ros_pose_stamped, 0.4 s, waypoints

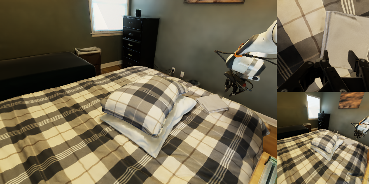R 547 427 219, 9 21 -97, 28 93 23, 40. Camera -544 190 712, 57 64 -51, 77 -64 6
pose: {position: {x: 0.5474, y: 0.4266, z: 0.2186}, orientation: {x: 0.144, y: 0.983, z: 0.113, w: 0.030}}
gripper: {position: 0.0404}

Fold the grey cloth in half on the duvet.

pose: {position: {x: 0.5759, y: 0.4392, z: 0.0623}, orientation: {x: 0.209, y: 0.971, z: 0.117, w: 0.026}}
gripper: {position: 0.0400}
